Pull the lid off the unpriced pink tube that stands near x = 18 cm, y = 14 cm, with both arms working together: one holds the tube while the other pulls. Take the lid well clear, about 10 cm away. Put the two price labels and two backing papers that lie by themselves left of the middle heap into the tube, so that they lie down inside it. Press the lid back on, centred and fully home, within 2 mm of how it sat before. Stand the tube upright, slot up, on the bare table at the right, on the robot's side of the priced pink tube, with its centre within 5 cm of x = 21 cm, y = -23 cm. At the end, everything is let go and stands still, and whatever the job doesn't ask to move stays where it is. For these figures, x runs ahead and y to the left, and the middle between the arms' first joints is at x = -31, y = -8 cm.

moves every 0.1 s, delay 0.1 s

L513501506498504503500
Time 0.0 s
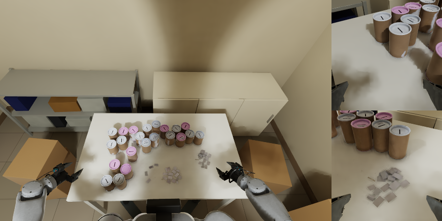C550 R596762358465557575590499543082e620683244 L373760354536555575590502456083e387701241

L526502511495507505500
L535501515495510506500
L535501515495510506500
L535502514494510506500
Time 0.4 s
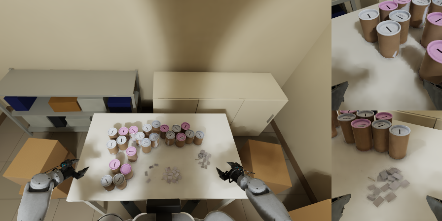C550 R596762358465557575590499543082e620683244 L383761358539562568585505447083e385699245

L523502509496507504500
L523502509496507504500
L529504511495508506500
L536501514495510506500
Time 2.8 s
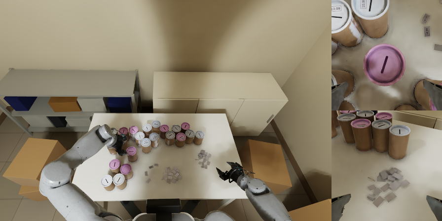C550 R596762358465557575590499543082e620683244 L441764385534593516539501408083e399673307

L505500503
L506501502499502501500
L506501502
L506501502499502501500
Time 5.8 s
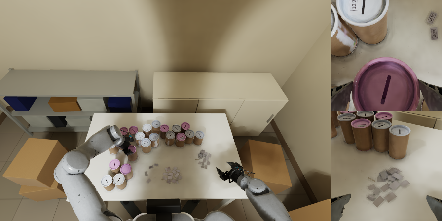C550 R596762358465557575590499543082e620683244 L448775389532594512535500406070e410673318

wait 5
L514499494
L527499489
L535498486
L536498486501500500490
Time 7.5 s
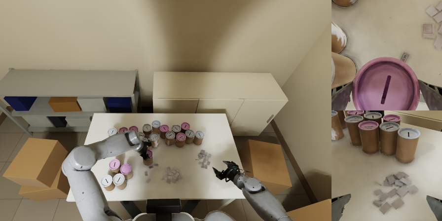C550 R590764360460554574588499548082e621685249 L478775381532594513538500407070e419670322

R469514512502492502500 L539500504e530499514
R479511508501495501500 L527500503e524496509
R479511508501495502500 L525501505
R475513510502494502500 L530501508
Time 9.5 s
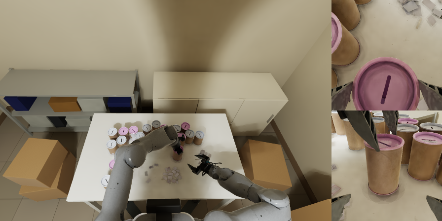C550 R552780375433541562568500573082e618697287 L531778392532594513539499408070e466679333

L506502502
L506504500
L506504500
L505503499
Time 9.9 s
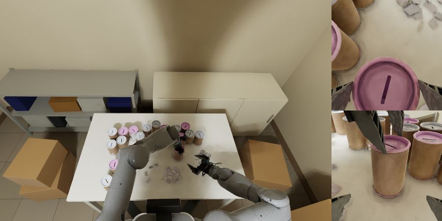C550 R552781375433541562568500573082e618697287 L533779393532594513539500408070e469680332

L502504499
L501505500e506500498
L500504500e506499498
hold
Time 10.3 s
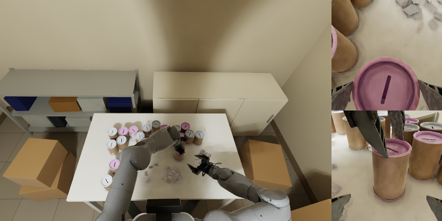C550 R552781375433541562568500573082e618697287 L534780393532594513539500408070e471681332

hold
hold
hold
R490506510502500502500
R481512520504500504500
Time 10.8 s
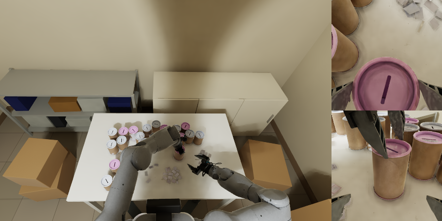C550 R552781376433540563569500573082e618698288 L534780393531594513539500408070e471681332

R480512516503499503500
R480512517503499504500
R479514522505499505500
R480513516503499503500
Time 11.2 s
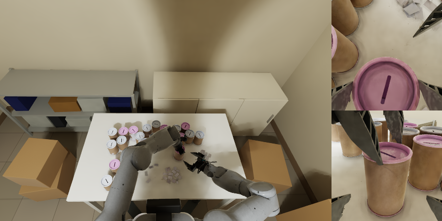C550 R545785383432532565569500572082e612704297 L534780393531594513539500408070e471681332

R479513516503499503500
R479513522505500504500
R480512516503499503500
R481508512
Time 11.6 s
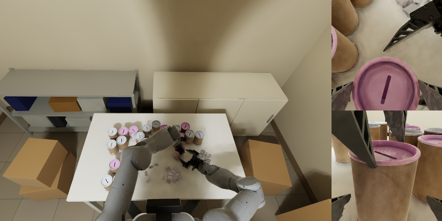C550 R537791391430525567569500573082e604712305 L534780393531594513539500408070e472681331

R484505515 Le504496498
R487503511 Le505496498
R492501505
R497500502500500500472
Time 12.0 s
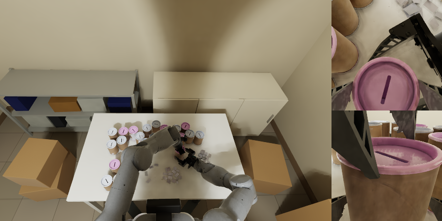C550 R532793395429524566568500573082e599716309 L534780393531594513539500408070e473680331

R499499501500500500472
R500499501500500500484
R500499501500500500486
R500499501500500500486
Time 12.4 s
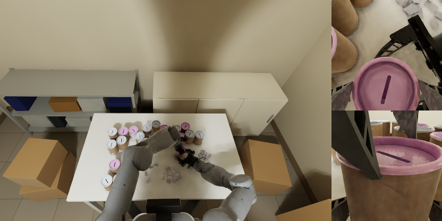C550 R531793395429525566568500573069e599716309 L534780393531594513539500408070e473680331

R500499501500500500486
L500497500
L501494500
L501489499
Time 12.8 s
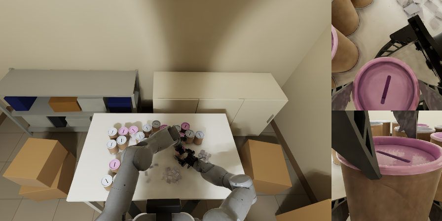C550 R531793395429524566568500573069e599716309 L534780393531594513539501408070e473680331

L501486499
R503503500 L500484499
R504503500 L499485499
L496490499
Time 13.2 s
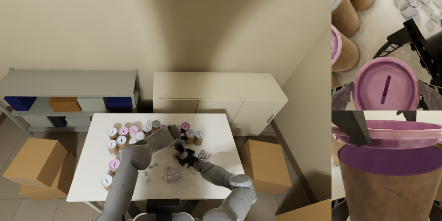C550 R531792395429524566568500573069e599716309 L533775392531594513538500408070e472676331

L497491500
L498492501
L498493501
L498494500
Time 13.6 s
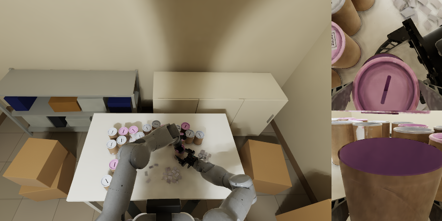C550 R532792395429524566568500573069e599716309 L532773392531594513538500408070e470673331

L499493500
L499494501
L500496501
L500498501
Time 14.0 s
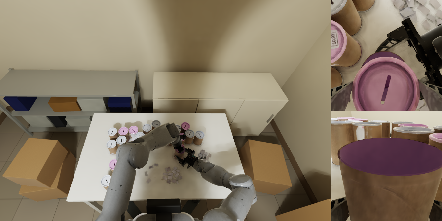C550 R532793395429525566568500573069e599716309 L531771391531594513538500408070e469671330

L501498501
L501498502
L501498501
hold
hold
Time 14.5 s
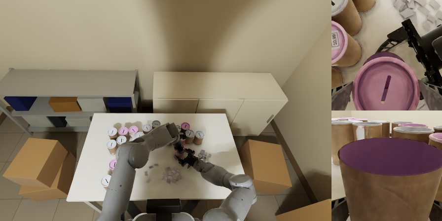C550 R532793395429525566568500573069e599716309 L531770391531594513538500408070e469671330

hold
hold
R500500500500500500514 L485497500
R500500500500500500514 L471494500
R507494493500500500510 L463492502
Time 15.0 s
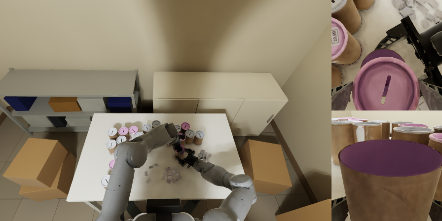C550 R532793395429525566568500573076e600716309 L528770391532594513538500408070e467669330

R514487486 L463492501
R519482485 L463493499
R514486490 L473495499
R510487495 L473496499
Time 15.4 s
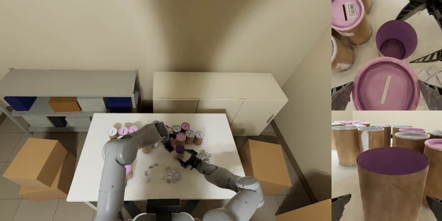C550 R536788390429525566568500573082e605712305 L514767390531594514539500408070e457662329

R507485495 L468495499
R508482496 L462495500
R506487497 L474496500
R503482496500498498500 L474498499
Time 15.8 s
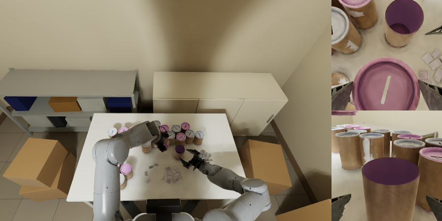C550 R539783388429525566568500573082e609707301 L502765390531594514539500408070e449658328

R500477492499496497500 L468498498
R501470493500497497500 L461498499
R501478495500498497500 L473499499
R495486498499496496500 L473500499e480499496
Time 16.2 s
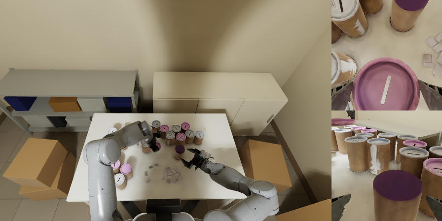C550 R539775384427529562565499576082e613702297 L490764389531594514539500408070e442655325

R488492498498494493500 L468500498e477499495
R483490498498493492500 L464499499
R488491500499495495500 L474500499
R488492500499494496500 L473501499
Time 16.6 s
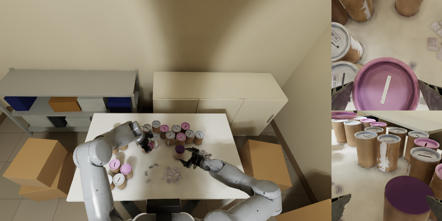C550 R535773383426538556559496581082e614698297 L478763388531594514539500408070e434655323

R485496499498493493500 L468501498
R481494500498492493500 L462501499
R485494500499494496500 L474500499
R486496500499495495500 L473500499
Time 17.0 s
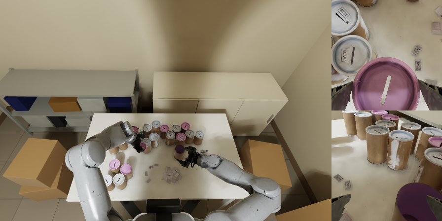C550 R530772381425546548551494586082e613696299 L466764388531594513539500408070e429654321

R483499499498493493500 L467500499
R480498499498492493500 L461501499
R486498500499494495500 L473500499e484503494
R486500500499494495500 L473500500e484504494
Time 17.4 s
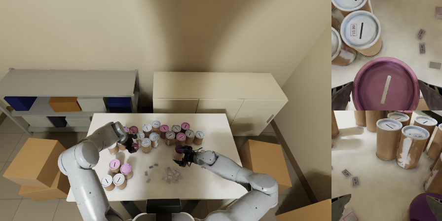C550 R524772380426555540543492590082e611695303 L453764387531594513538500408070e423655318

R484504499497493493500 L469500500
R481505499497492493500 L463501499
R487502500499494495500 L473501498
R487506499499494494500 L473501499
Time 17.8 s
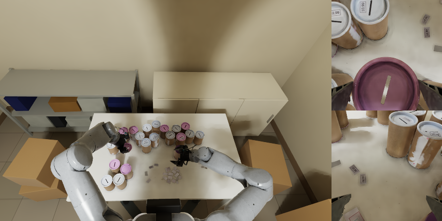C550 R518774379428563531534492594082e607694309 L441764386531594513539500408070e417656316

R486510499498493493500 L468500499
R481510498497492493500 L461501499
R487506500498495495500 L472502499
R483510499498492492460 L488502499
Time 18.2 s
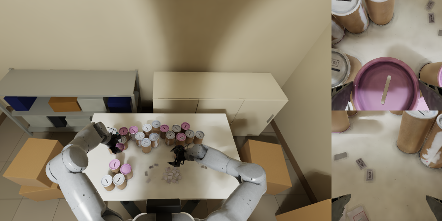C550 R513778378432570523525493597082e602693315 L429763386532594514539501408070e414658314

R478517497496489488460 L498502498
R472516497496488489462 L499501498
R476513498497490491481 L499501498
R481511499497492492493 L499501498
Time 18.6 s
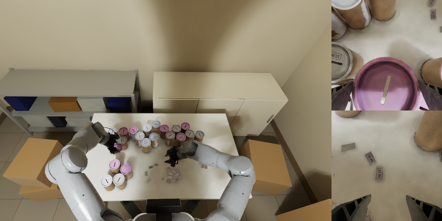C550 R506785376441580510511495599034e592693323 L428763386531594514539500408070e413658314

R488506500499495496500 L499501499
R491504501499496497500
R493506500498496496500
R490506499499496496500
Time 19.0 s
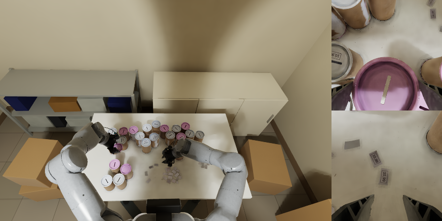C550 R502788376446584504504498600031e585693327 L427763386531594514539500408070e413658314

R492504499499497496500
R494504499499497497500
R494503500500497498500
R494503500500497498500
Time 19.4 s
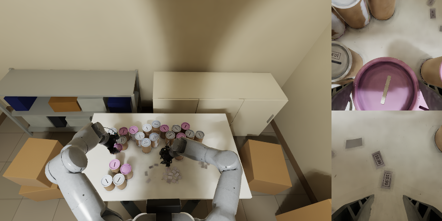C550 R499790375450587501500499600031e580694330 L427764385531594513539500408070e413658314

R495503499499497498500
R495503499499498498500
R497502500
R498501499
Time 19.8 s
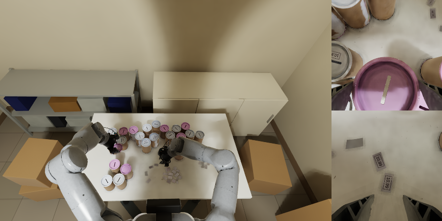C550 R497791375452588499497500600031e577694331 L427764385531594513539500408070e413658314

hold
hold
R498507499500504499500
R496514499500509499500
R494516496499510500500
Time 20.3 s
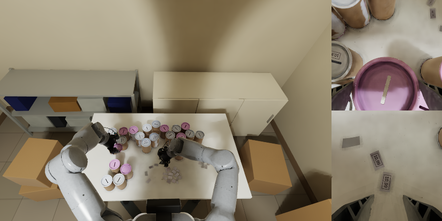C550 R497793375454589501502499600031e577695331 L427764385531594513539500408070e413658314

R494516496499510501500
R492517498500506501500
R491519499
R490514501
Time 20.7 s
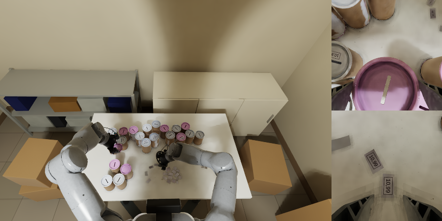C550 R495800374454588506513500599031e576700330 L427764385531594513539500408070e413658314

R492510501
R495507501
R497506501
R498503501500499500476
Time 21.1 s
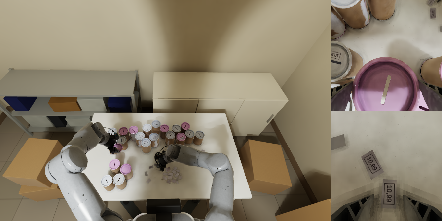C550 R493804375453588506513500599031e573703331 L427764385531594513539500408070e413658314

R499502499500499500476
R499502497500500500488
R500502497500500500493
R500502497499500500493
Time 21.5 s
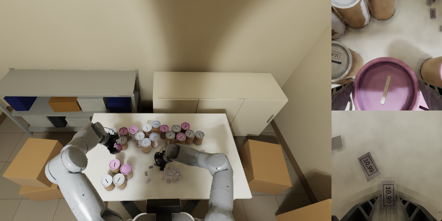C550 R492804375453588507513499599014e572703331 L427764385531594513539500408070e413658314

R500502498499500500493
R504489498
R508475497
R519459507500500496490
